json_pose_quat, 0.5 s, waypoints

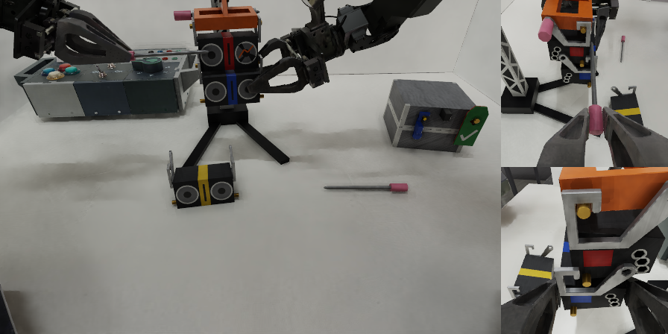R 350 4 136, -16 92 -35, 99 16 -1, 54. L 304 180 192, 17 -88 -44, -99 -17 -5, 11. Camera -108 0 315, 79 2 -61, 1 -100 -2
{"right": {"position": [0.350, 0.004, 0.136], "rotation": [0.437, -0.532, -0.625, -0.367], "gripper": 0.054}, "left": {"position": [0.304, 0.180, 0.192], "rotation": [0.325, 0.641, -0.558, 0.415], "gripper": 0.011}}

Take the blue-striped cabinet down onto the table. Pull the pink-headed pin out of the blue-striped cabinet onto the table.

{"right": {"position": [0.350, 0.005, 0.137], "rotation": [0.437, -0.529, -0.628, -0.368], "gripper": 0.012}, "left": {"gripper": 0.004}}
